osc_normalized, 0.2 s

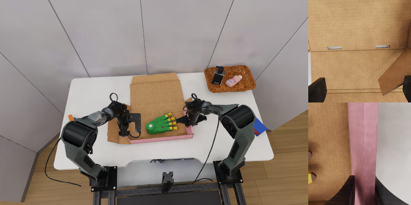R 251 -171 47, -2 -1 -100, 5 -100 1, 18. L 247 185 83, 2 0 -100, -100 -4 -2, 91. Camera -147 23 1051, 48 0 -88, -4 -100 -2

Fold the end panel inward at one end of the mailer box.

[-0.001, -0.012, -0.012, 0.000, 0.000, 0.000, 0.68, 0.000, 0.000, 0.000, 0.000, 0.000, 0.000, -0.82]
